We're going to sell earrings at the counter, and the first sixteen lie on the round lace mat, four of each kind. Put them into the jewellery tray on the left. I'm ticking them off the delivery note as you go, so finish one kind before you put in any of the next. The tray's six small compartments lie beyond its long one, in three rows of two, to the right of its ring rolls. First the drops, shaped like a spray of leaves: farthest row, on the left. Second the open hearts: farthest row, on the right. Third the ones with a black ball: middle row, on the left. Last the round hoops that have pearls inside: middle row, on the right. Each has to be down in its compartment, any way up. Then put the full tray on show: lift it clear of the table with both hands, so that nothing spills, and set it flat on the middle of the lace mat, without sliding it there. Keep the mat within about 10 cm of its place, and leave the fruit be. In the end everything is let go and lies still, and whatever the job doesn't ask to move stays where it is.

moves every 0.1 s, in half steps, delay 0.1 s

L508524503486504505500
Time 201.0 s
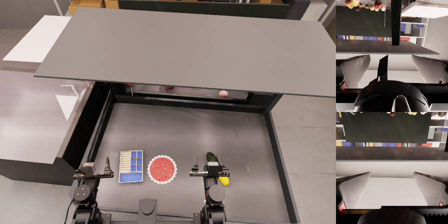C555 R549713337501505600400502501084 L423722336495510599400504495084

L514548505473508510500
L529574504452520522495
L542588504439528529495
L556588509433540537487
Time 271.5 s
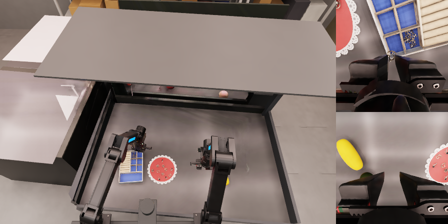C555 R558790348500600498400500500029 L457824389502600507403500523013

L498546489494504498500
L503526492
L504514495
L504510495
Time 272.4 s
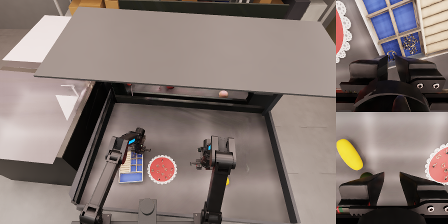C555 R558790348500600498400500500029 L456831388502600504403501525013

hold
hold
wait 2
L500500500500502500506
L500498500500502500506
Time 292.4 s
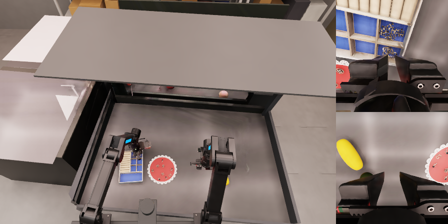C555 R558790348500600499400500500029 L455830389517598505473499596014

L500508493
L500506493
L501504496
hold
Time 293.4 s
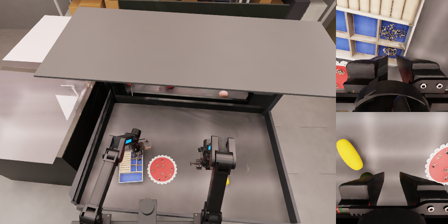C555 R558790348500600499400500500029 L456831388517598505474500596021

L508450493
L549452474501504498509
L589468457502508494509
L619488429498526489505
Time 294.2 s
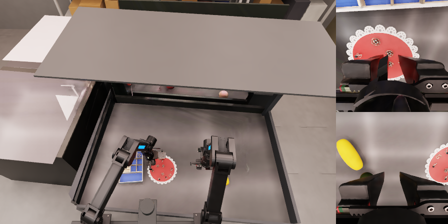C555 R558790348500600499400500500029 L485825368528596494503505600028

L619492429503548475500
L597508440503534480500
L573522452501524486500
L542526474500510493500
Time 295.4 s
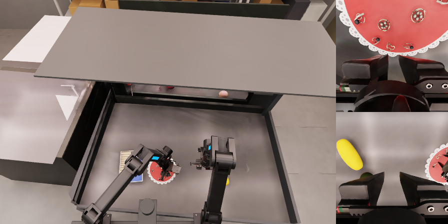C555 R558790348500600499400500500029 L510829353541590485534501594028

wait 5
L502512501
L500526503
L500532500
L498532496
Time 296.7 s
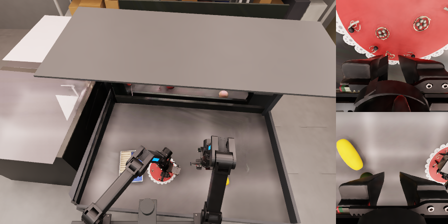C555 R558790348500600499400500500029 L510835353541590485534501594028

L498506499
L498506499
L497506498
L497506498
L497506498
L497506498
L497506498
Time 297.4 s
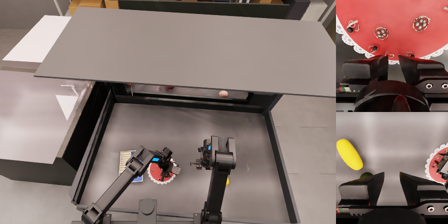C555 R558790348500600499400500500029 L511836353541590485533501594028

L497506498
L497504498
L497504498
L496504499
L497504500500500503482
L497504500500500503482
L496504495500500503490
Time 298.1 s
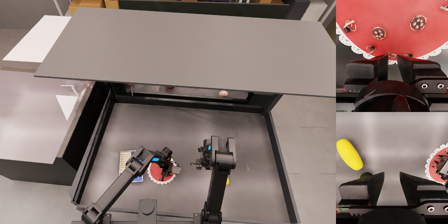C555 R558790348500600499400500500029 L511836354542590486534499594018

L495504494
L496502495
L496502495
L496492495498500503506
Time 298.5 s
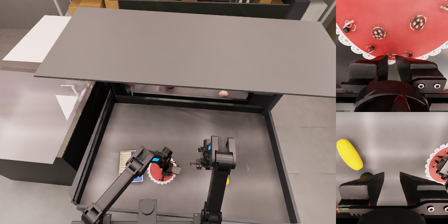C555 R558790348500600499400500500029 L511836354542590486534499594015

L496480495
L496464492
L500448500
L513452512
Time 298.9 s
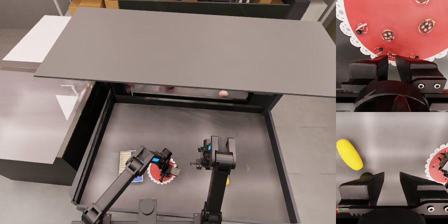C555 R558790348500600499400500500029 L508834351538591484534502594015

L519466519503498492500
L516478512502500494500
L514480511500500493500
L514478511500500493500
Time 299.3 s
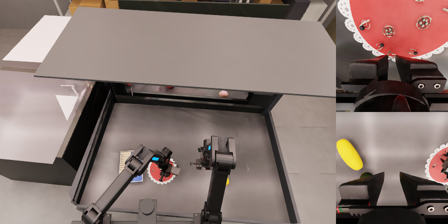C555 R558790348500600499400500500029 L508832352538591484534502594015

L514478511500500493500
L514480511500500493500
L510488507
L505494504
L503496502
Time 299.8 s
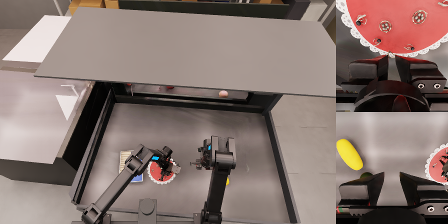C555 R558790348500600499400500500029 L510830353540590484534501594015

hold
hold
hold
hold
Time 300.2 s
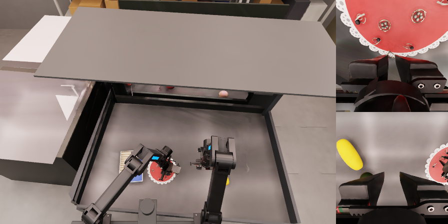C555 R558790348500600499400500500029 L510829353540590485534501594015

hold
L486482509
L471466516502500501500
L433470540504498508500
L404486556507500515500
L374502566508500523500
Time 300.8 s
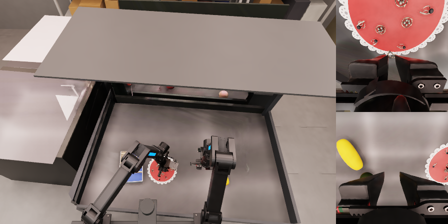C555 R558790348500600499400500500029 L504823359540591487533499594015

L366506567510500527500
L369504573513502527500
L371502574513504527500
L376502570509504522500
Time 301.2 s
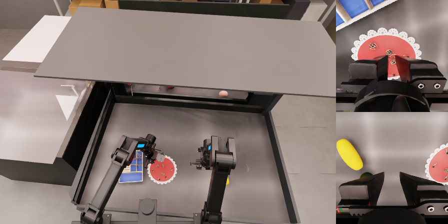C555 R558790348500600499400500500029 L479823374527596494532497595015

L378508561504504518500
L400530538499502512500
L426548520497502508500
L463552500494504505500
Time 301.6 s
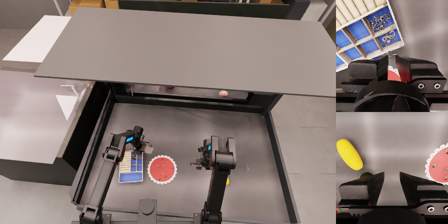C555 R558790348500600499400500500029 L459824387520598499532494595015

L486548489495504504500
L495530486495502504500
L497518488
L497510490
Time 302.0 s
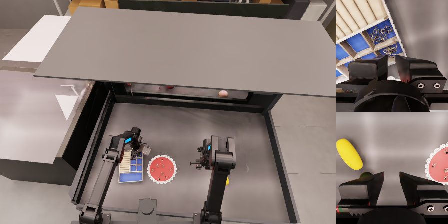C555 R558790348500600499400500500029 L456830388519598497533496594015

L497510490
L497510490
L496512489
L496510489
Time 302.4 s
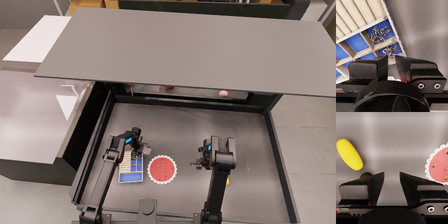C555 R558790348500600499400500500029 L456830388519598497534496594015

L496506495
hold
hold
hold
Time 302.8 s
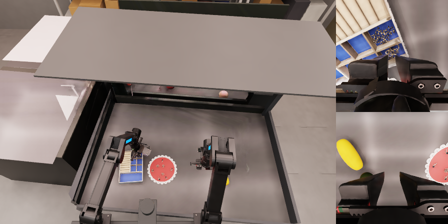C555 R558790348500600499400500500029 L456831387518598496534498594015

hold
hold
L500498500500500500514
L500496500500500500506
L504472495
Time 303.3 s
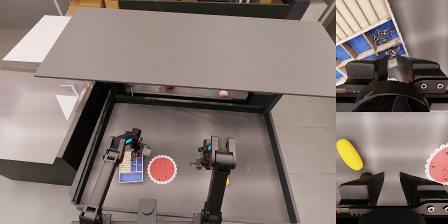C555 R558790348500600499400500500029 L455831387518598496534498594022

L509448492
L545452463503500500509
L577470433504500498510
L604490403501500496506
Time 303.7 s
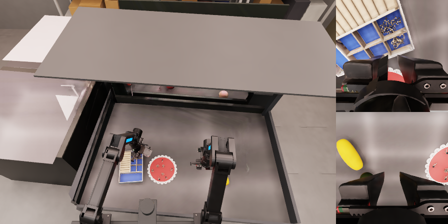C555 R558790348500600499400500500029 L460825380517598495534499594027

L610494398498498493500
L606490407499496492500
L604490410500496490500
L586502427500496493500
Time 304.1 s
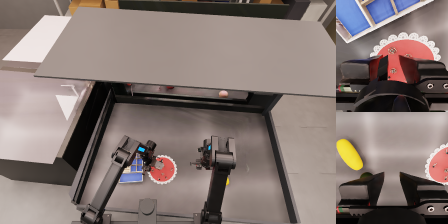C555 R558790348500600499400500500029 L479825358518598492536501593030

L572514443500496493500
L543520469501494496500
L523528479
L507516490
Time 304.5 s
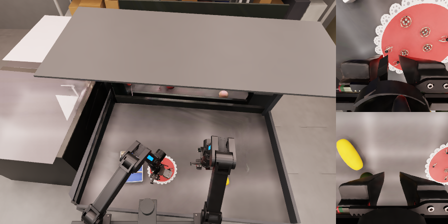C555 R558790348500600499400500500029 L491828348520598492535501594030

L504504501
L506496505
L505496504
L505496504
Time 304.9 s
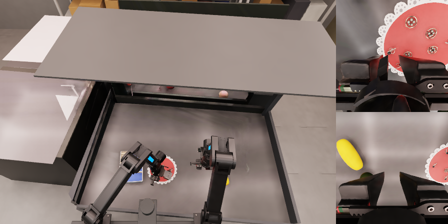C555 R558790348500600499400500500029 L491829347520598491534501594030

L505496504
L503498502
hold
hold
hold
